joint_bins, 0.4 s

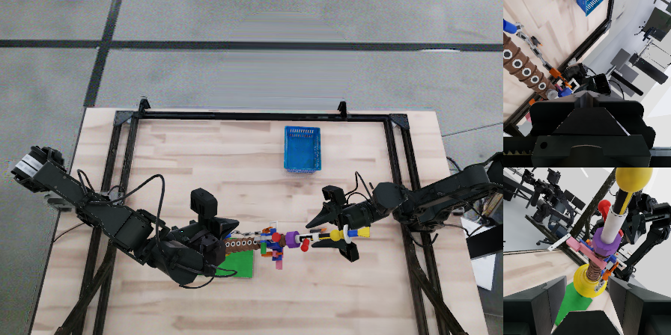R joints 7 73 12 61 -17 144, -90 -120 211, -40 91 3, 74 31 59, 46. L joints -31 87 74 -33 -51 19, -82 68 281, 44 -78 -44, 66 -5 75, 0. Camera -296 25 1045, 42 0 -91, 1 -100 0

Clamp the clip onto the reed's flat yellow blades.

103 111 134 76 83 68 112 131 101 100 141 141 119 0
